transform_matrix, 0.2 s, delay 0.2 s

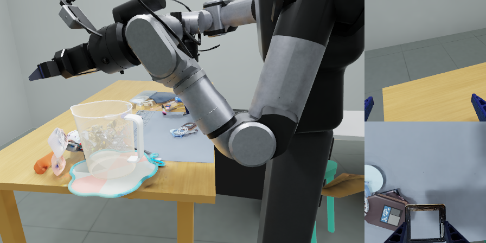R 286 -125 65, 0 0 -100, 0 -100 0, 39. L 534 221 240, 95 -14 -27, -15 -99 -2, 103. Camera 111 752 346, 21 -92 -34, -98 -22 0
right matrix: 1.000 -0.002 0.004 0.286 -0.003 -1.000 0.003 -0.125 0.004 -0.003 -1.000 0.065; gripper: 0.039
left matrix: 0.267 -0.150 0.952 0.534 -0.059 -0.988 -0.140 0.221 0.962 -0.018 -0.273 0.240; gripper: 0.103

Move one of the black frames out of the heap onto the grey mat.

right matrix: 0.957 0.288 -0.001 0.245 0.288 -0.957 0.003 -0.183 0.000 -0.003 -1.000 0.042; gripper: 0.028
